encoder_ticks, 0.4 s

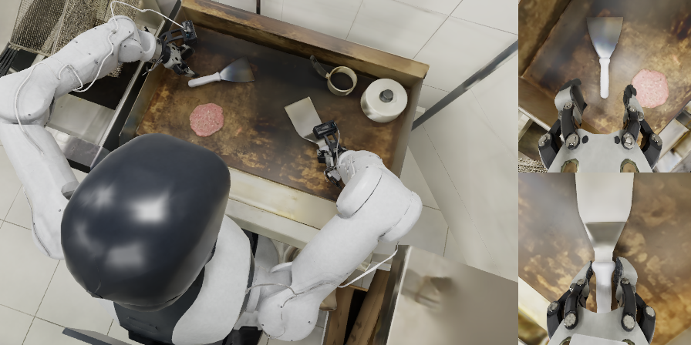R joints 50 -76 -101 -104 34 -21 -18, 466 -264 31, 42 38 -83, 66 -75 -1, 38. L joints -27 -45 41 -70 -8 -35 -26, 581 253 123, 37 -49 -79, -80 -60 0, 69. Camera 96 -147 1029, 22 7 -97, 32 -95 0
2615,1178,900,863,2440,1813,1843,38,1742,1538,2511,1246,1953,1652,1751,69

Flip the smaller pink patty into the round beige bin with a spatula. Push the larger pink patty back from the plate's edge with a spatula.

2615,1179,902,862,2440,1817,1838,70,1742,1538,2511,1246,1953,1652,1751,70
